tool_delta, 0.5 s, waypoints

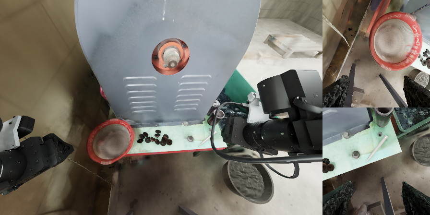R 243 328 130, 10 93 35, 96 1 -29, 64. L -255 319 63, 3 92 38, 85 -23 48, 72. Camera 551, 4 82 58, 100 -5 0

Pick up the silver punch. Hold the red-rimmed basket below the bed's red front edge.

R488485622474496565475 L464505575484497421483
